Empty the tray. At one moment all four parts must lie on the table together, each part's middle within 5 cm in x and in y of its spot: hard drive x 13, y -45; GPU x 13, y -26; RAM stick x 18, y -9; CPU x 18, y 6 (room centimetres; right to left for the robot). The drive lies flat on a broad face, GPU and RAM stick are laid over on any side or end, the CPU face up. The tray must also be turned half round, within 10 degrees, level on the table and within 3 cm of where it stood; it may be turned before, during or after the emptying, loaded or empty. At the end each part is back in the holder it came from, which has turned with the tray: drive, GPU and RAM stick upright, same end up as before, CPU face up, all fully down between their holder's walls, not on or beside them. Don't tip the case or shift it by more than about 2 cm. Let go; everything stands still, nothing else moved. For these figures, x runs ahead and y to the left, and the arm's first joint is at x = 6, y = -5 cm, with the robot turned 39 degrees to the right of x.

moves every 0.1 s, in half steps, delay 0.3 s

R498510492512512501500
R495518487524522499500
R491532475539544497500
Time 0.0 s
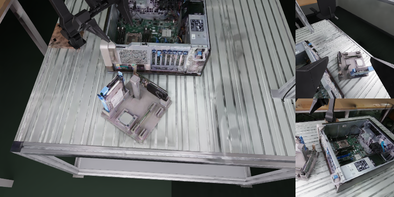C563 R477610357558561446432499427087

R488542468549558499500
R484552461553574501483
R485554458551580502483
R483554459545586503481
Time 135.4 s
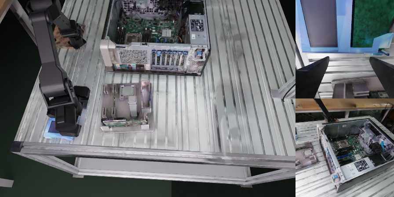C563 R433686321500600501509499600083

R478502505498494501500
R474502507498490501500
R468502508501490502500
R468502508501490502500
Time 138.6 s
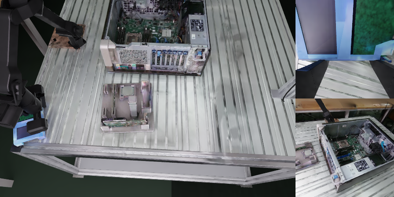C563 R395687324500600501467499595083

R487500498500496500500
R487500498
R487500498500496500500
R489498497
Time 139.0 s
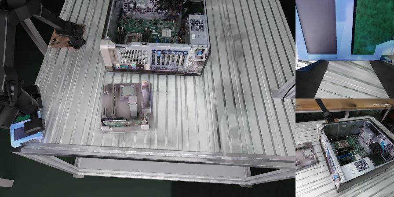C563 R392687323500600501464499593083

R490500498501496502500
R490498498
R489500497498496501500
R489500497
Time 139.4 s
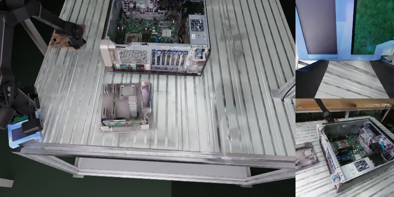C563 R390687323500600501462499592083

R489500497
R492500497500498500500
R490500498500496500500
R490500498
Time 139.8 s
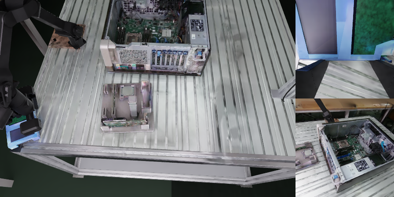C563 R388687322500600501460499592083

R489500497500496500500
R493500499
R496502500
hold
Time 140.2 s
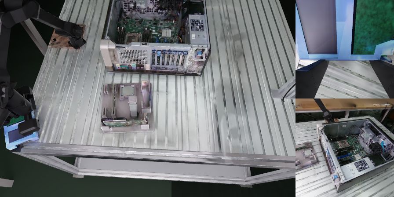C563 R387687322500600501458499591083

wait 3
R508486503
R515474508
R511454508
R502440504498502501500
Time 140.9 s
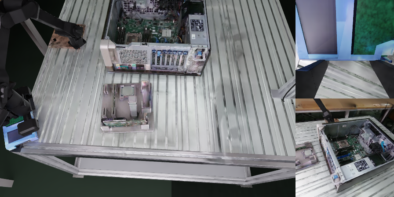C563 R386687322500600501457499590083

R467444506478514496500
R439454512457524491500
R424472515446526492500
R429482515444522498500
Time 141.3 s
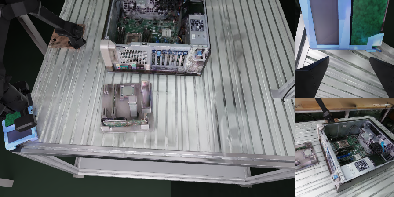C563 R387678323500600498458502591083

R439490512447518503500
R442490510451516506500
R450494508455512508500
R452496507457510509500
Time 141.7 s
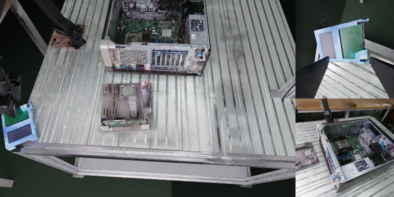C563 R373673326500593463474536590083

R460498505460506510500
R463500506463506511500
R468502503465504512500
R473506501468502512500
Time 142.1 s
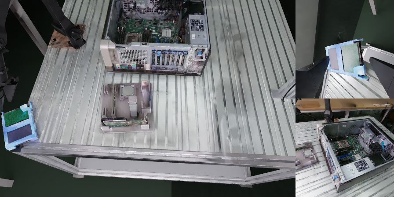C563 R363672327492577436479561576083

R487518489477500508500
R499530480486498503500
R507534478495496498500
R508532477496496497500
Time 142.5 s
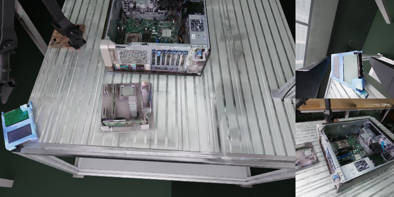C563 R356673327485559421475575561083

R506518486
R504506495
hold
hold
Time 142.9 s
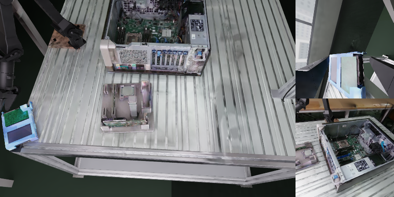C563 R357680323487555418474578557083

hold
R505508493
R511512483
R512512485
R510514485
R507516483
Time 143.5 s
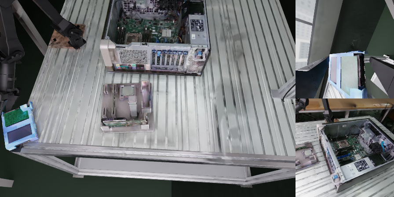C563 R358681322487555417474579556083

R508516480
R509514479
R507508483
R507498483499498498500
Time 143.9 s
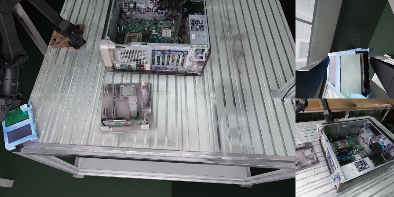C563 R361684318487555417474579556083

R503484489496500497500
R502474495
R503470496496500497500
R502464495
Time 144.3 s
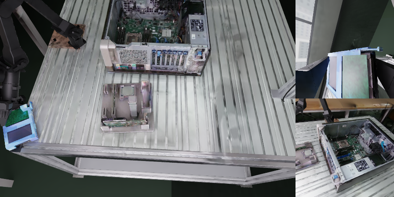C563 R362685315487555417475579556083

R502464495496500500500
R502464495495500498500
R500466496495500498480
R500468496495500498480
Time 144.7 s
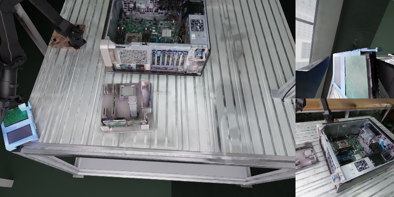C563 R362680314488554416476580555083

R501466493496500500460
R505466493497500499470
R503478494498500501460
R501492497498500501471
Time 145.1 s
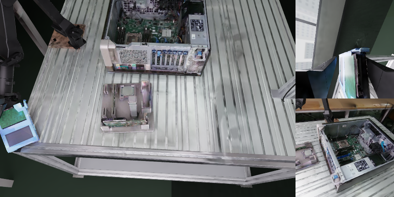C563 R362674314489551415477582552052

R497496499500500500479
R497496499500500500480
R499496498498500501480
R500498500498500501480
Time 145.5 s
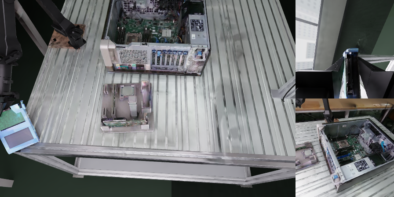C563 R363670313489551414477582552021

R500496500
hold
hold
hold
